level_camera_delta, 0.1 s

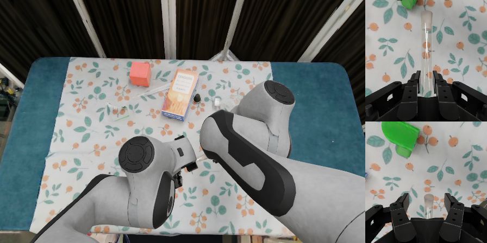R 109 712 180, -28 95 -13, 39 -1 -92, 57. L -9 733 126, 21 97 9, 38 0 -92, 19. Camera 858, 2 93 36, 100 -2 0

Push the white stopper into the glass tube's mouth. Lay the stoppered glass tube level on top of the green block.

R540472478504505493506 L500504505499499500481
